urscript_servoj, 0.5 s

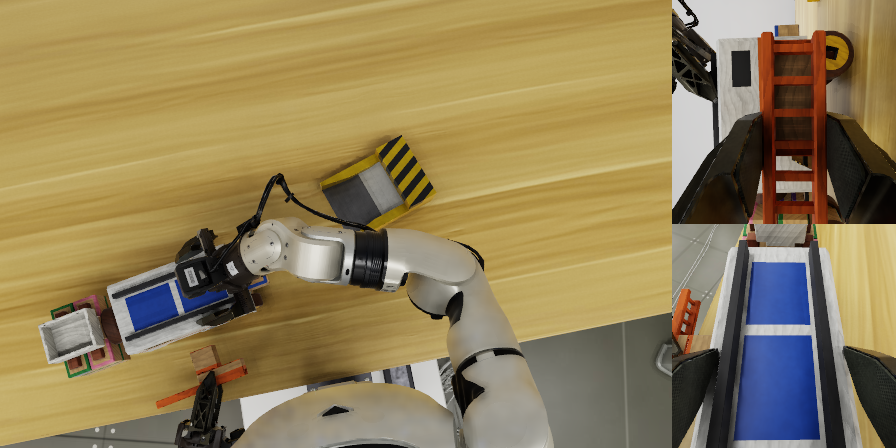R joints -58 -8 61 9 33 39 34, 220 161 163, -12 76 -64, 98 19 4, 79. L joints 42 33 -24 24 81 -5 74, 101 170 72, 94 -35 -1, 0 2 -100, 31. Camera 126 -11 894, 19 -4 -98, -18 -98 0
servoj([-1.0185, -0.1368, 1.0680, 0.1529, 0.5699, 0.6721, 0.5999]) # right
rq_move(3) # right
servoj([0.7259, 0.5702, -0.4186, 0.4209, 1.4061, -0.0883, 1.2863]) # left
rq_move(156) # left

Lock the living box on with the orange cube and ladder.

rq_move(0) # right
servoj([0.7384, 0.5264, -0.4341, 0.3598, 1.4412, -0.0563, 1.2275]) # left
rq_move(255) # left
